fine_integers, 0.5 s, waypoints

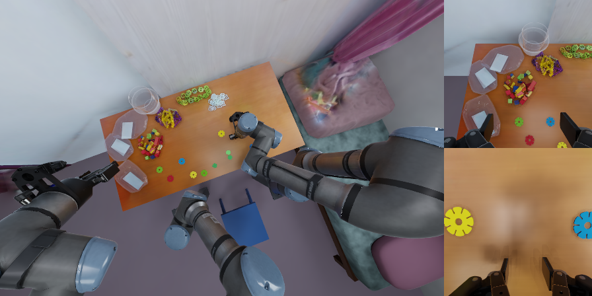R 364 -165 29, 0 0 -100, 0 -100 0, 49. L 369 369 422, 48 1 -88, 1 -100 -1, 88. Camera 249 -14 890, 9 -3 -100, -35 -94 -1
36359,-16474,2935,31407,-1,-33,4855,36891,36931,42183,-30363,-79,-7724,8759

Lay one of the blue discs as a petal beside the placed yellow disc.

41289,-25956,2190,31342,10,119,4789,36892,36930,42188,-30363,-78,-7725,8760
